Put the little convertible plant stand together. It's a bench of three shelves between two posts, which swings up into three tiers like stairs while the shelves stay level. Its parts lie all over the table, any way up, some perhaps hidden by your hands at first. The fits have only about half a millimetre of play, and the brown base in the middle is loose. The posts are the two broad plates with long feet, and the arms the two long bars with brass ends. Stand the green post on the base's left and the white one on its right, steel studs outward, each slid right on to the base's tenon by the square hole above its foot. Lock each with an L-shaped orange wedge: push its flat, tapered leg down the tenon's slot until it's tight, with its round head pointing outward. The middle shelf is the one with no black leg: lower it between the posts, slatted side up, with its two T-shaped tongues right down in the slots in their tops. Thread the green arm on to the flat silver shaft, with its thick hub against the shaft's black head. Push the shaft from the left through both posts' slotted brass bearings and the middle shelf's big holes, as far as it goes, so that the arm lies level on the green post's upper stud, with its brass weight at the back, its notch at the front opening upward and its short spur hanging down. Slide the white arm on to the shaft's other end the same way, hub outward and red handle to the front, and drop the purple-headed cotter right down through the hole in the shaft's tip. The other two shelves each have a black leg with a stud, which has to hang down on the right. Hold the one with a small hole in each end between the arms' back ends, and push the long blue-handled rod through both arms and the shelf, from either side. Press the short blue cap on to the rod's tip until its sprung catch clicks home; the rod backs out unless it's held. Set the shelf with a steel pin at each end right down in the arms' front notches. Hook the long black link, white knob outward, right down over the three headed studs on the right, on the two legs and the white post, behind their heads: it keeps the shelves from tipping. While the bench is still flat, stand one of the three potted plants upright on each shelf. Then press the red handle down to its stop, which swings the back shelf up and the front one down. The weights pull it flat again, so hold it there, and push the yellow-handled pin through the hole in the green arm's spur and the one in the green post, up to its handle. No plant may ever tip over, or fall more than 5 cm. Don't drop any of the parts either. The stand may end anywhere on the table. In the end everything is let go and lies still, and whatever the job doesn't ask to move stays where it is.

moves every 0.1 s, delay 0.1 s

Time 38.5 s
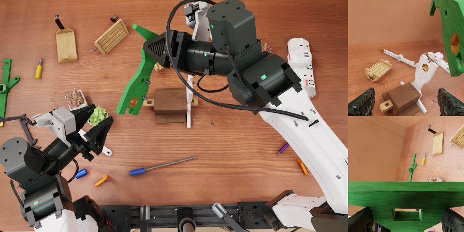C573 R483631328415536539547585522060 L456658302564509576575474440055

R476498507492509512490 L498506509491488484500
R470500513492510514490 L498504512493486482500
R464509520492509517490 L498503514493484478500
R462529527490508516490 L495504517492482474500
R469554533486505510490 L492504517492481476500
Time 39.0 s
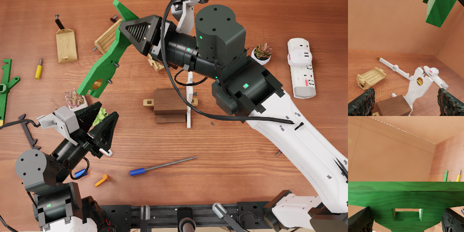C573 R472621331412512546526594523060 L459656304559498581573458446055

R477564534485503506490 L490504516492481478500
R483562532488501505490 L488502515494482480500
R489547523490500503490 L487501512496485486500
R488548521491499503490 L488503512496486487500
R485548521493498504490 L491503511497487487500
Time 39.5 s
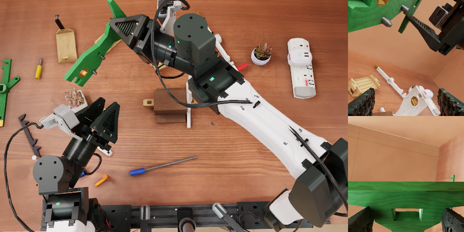C573 R465635341412508547518597516060 L459655307547491588569441457055

R482557523492497505490 L492504511497487486500
R487557519490498501490 L490508510495488488500
R489554516490498501490 L490507512495486486500
R490545515493498503490 L492504513496484483500
R494521510496499504490 L492504514496483481500
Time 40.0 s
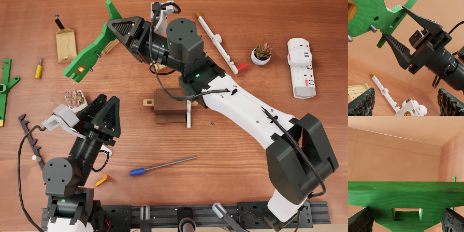C573 R460645348411502545510598516060 L461652310538483591561431461055

R499505506497500503490 L487506515495480481500
R501493503500500503490 L485508513495482484500
R501493502500500503490 L485501513496481482500
R501493502500500503490 L487492513498481479500
R501493502500500503490 L489493514497480477500
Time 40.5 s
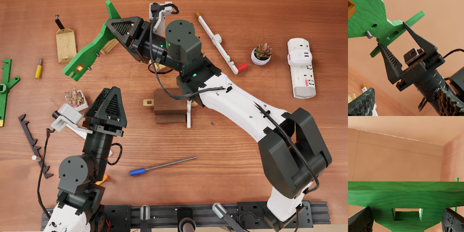C573 R460647348411502545510599514060 L462651314521478595549418470055

R501493502500500503490 L487490514498479476500
R501493502500500503490 L487488513499479475500
R501494502 L487489513499479474500
R500495502 L488491512498479474500
R500496501 L489491511499479474500
